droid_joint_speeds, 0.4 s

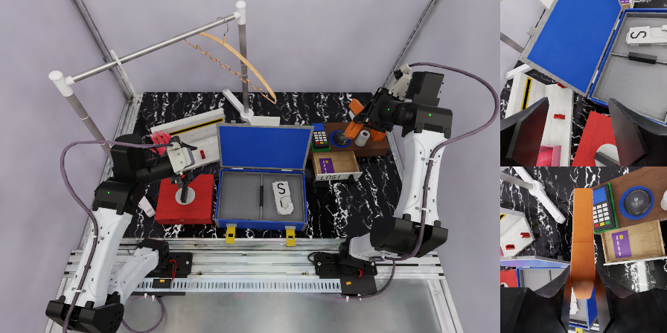R joints -14 83 102 -63 -23 13, 348 -312 333, 73 21 -65, -11 -90 -42, 21. L joints -10 47 56 -35 47 43, 226 161 297, 48 -83 -29, -85 -36 -39, 65. Camera -171 12 947, 50 0 -86, 0 -100 0

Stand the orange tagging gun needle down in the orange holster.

[-0.20, -0.02, -0.38, 0.58, -0.09, -0.22, 0.91, 0.00, 0.00, 0.00, 0.01, 0.01, 0.01, 0.24]
